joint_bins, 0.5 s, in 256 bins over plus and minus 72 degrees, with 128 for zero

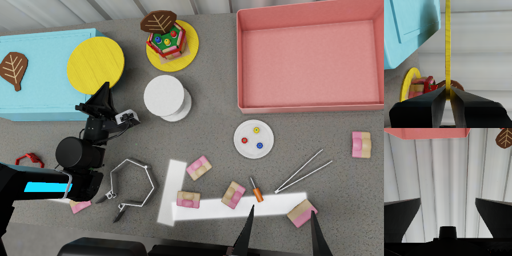R joints 0 3 1 0 4 -2, 248 -257 278, 100 -4 -9, 4 100 2, 84. L joints -16 144 50 91 -9 91, 504 138 125, 99 -12 -8, 7 -3 100, 5. Camera 322 -210 726, 13 21 -97, 3 -98 -21

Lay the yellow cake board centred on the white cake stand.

128 128 128 128 128 128 255 137 127 130 119 195 132 0
